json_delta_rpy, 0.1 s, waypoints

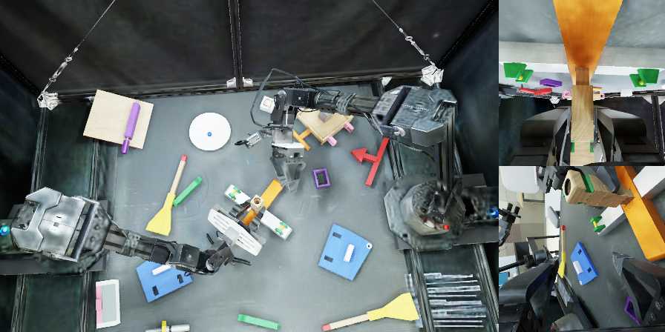R 73 -105 117, -89 9 -45, 46 16 -87, 67. L 35 -27 78, 65 -56 -51, 64 77 -4, 23. Camera -160 -4 981, 32 -1 -95, -7 -100 -1

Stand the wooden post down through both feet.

{"right": {"position": {"x": -0.3, "y": -0.2, "z": 0.5}, "rotation": {"roll": -0.1, "pitch": -0.1, "yaw": 0.2}, "grip": 1.00}, "left": {"position": {"x": -1.3, "y": 0.3, "z": -11.5}, "rotation": {"roll": -0.2, "pitch": 0.3, "yaw": -0.3}, "grip": 0.00}}
